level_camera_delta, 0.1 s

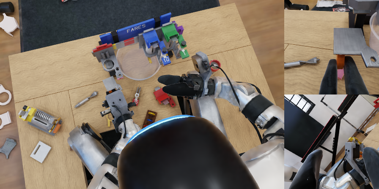R 59 554 152, -99 -17 1, -13 79 59, 52. L -106 717 169, -44 35 83, 89 8 44, 9. Camera 942, 0 97 22, 100 0 0

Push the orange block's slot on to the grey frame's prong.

R500500500500500500501 L521498509505513490491
